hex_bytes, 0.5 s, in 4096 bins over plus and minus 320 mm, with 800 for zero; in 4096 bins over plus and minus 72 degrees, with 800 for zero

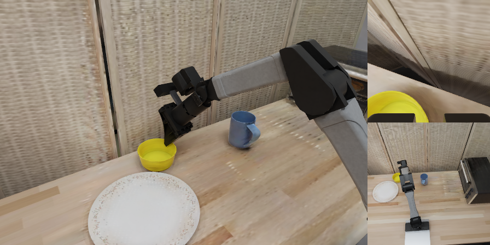R -40 459 632, -63 73 27, 56 20 80, 3. Camera 497, 1 52 86, 100 -2 0

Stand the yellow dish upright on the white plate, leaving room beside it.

8B17947007F87F9807FFF
